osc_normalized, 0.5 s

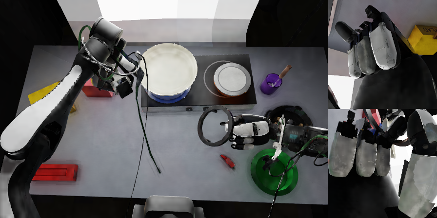R 344 -169 210, 27 68 69, -31 -61 73, 8, tips 44 88 63, 46 54 69, 26 75 5, 39 74 -10, 51 73 -28. L 532 123 160, 30 -64 -71, -8 72 -69, 28, tips 19 -99 77, 19 -45 78, 18 -73 13, 35 -73 3, 51 -72 -7. Camera 150 -8 870, 36 4 -93, 2 -100 -4

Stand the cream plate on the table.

[0.000, 0.000, 0.000, 0.000, 0.000, 0.000, 1.00, 0.000, 0.000, 0.000, 0.000, 0.000, 0.000, 0.000, 0.000, 0.000, 0.000, 0.000, 0.000, 0.000, 0.000, 0.000, 0.023, -0.063, -0.051, -0.014, -0.008, 0.002, 1.00, 0.009, 0.073, -0.022, 0.002, -0.061, -0.023, 0.000, 0.000, 0.000, 0.000, 0.000, 0.000, 0.000, 0.000, 0.000]
